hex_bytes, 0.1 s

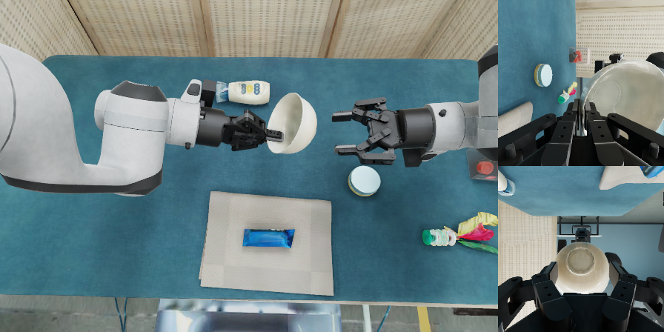R 179 539 320, -98 18 4, -4 0 -100, 63. L 51 569 327, 97 24 -4, 24 -97 0, 5. Camera 775, 0 91 42, 100 0 0

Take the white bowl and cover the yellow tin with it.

7937F886980F7158164247FB8557C674C803800FFF
